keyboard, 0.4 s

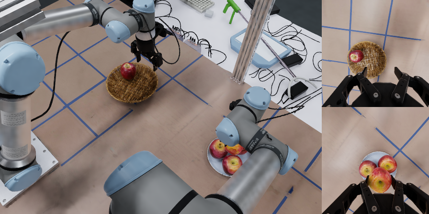R 285 973 489, 0 100 0, 100 0 -6, 67. L -61 902 837, 0 100 0, 80 0 -60, 88. Camera 1087, 0 83 56, 100 0 0

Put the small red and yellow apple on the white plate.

R> r18 z21
